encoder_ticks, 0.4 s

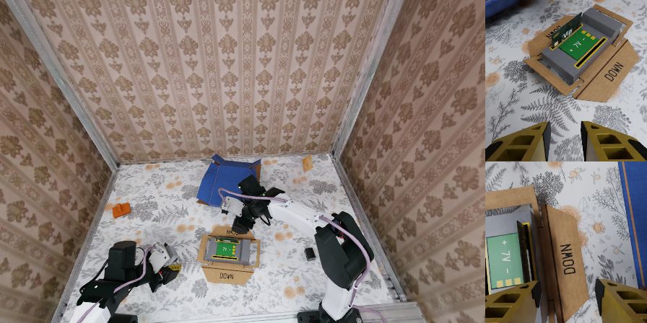R joints 33 103 74 -35 -18 -34, 324 -34 113, 16 48 -86, 95 -32 0, 45. L joints -9 40 21 -31 37 35, 183 177 118, 42 -67 -61, -85 -53 0, 26. Camera -89 -35 896, 67 -4 -74, -7 -100 -1
2425,3215,2885,1644,1839,1659,45,1946,2499,2283,1697,2464,2450,26

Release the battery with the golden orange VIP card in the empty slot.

2334,3165,2922,1582,1783,1699,45,1946,2499,2283,1697,2464,2450,26
